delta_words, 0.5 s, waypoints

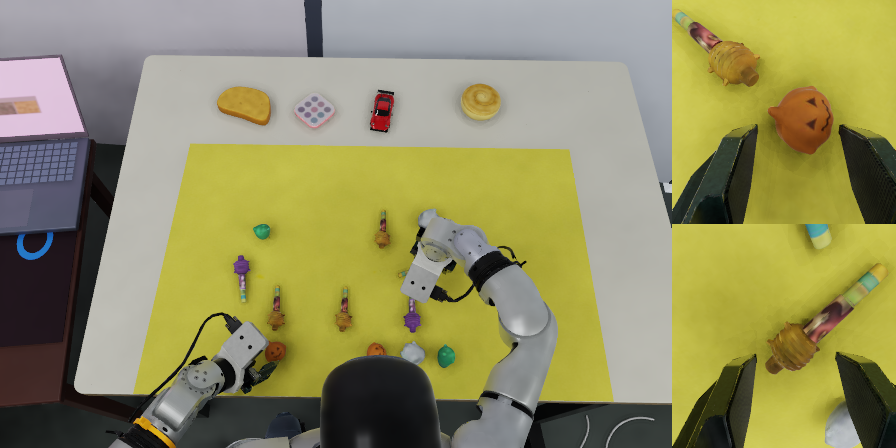R 179 938 366, 8 99 13, -88 1 48, 46. L -119 936 198, 52 72 45, 68 -4 -73, 44. Camera 972, 0 90 43, 100 0 0

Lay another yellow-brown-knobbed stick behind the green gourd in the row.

R right 3 down 18 away 3 cw 1 open 1 L left 14 up 40 away 61 tipaway 1 ccw 11 tipleft 1 open 10
